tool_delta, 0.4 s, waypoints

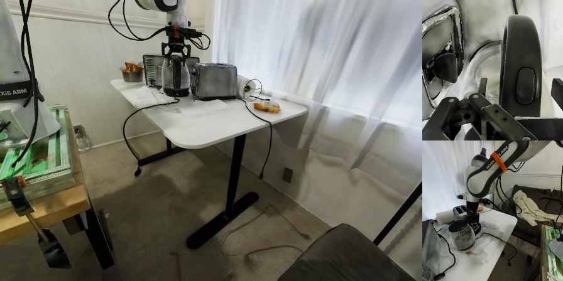R -177 101 971, -7 98 16, -94 -1 -34, 75. Camera 273, 3 49 87, 100 -5 0

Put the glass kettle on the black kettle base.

R511503406501500500499
